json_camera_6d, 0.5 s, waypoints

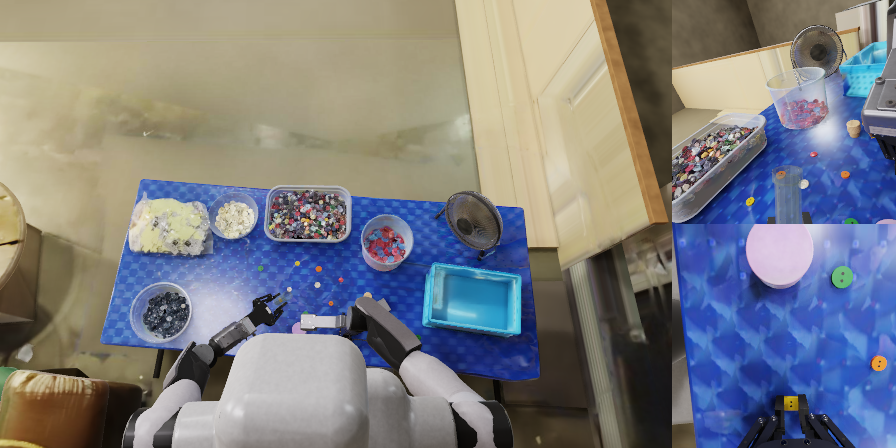R 19 320 1383, -16 33 93, 8 -94 34, 12. L -164 223 1338, 72 -49 50, 58 82 -3, 25. Camera 1419, 1 -34 -94
{"right": {"position": [0.019, 0.320, 1.383], "rotation": [-0.984, -0.127, -0.128, 0.076, -0.936, 0.344], "gripper": 0.012}, "left": {"position": [-0.164, 0.223, 1.338], "rotation": [0.392, -0.306, -0.868, 0.575, 0.817, -0.028], "gripper": 0.025}}

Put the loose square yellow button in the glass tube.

{"right": {"position": [0.018, 0.304, 1.335], "rotation": [-0.984, -0.121, -0.131, 0.069, -0.935, 0.347], "gripper": 0.009}, "left": {"position": [-0.164, 0.223, 1.338], "rotation": [0.392, -0.305, -0.868, 0.574, 0.818, -0.028], "gripper": 0.000}}
